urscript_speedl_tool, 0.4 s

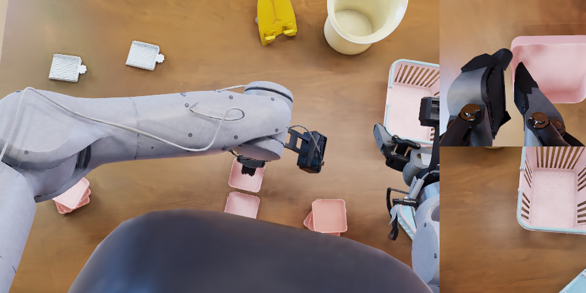R 306 784 219, 5 57 82, 99 4 -9, 121. L 60 968 212, 0 100 0, -23 0 -97, 1. Camera 1010, 0 97 24, 100 0 0

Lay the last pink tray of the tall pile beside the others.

speedl(in_tool([0.000, 0.000, 0.000, 0.00, 0.00, 0.00]), a=5) # right
rq_move(0) # right
speedl(in_tool([0.005, -0.002, 0.013, 0.00, 0.00, 0.00]), a=5) # left
rq_move(255) # left
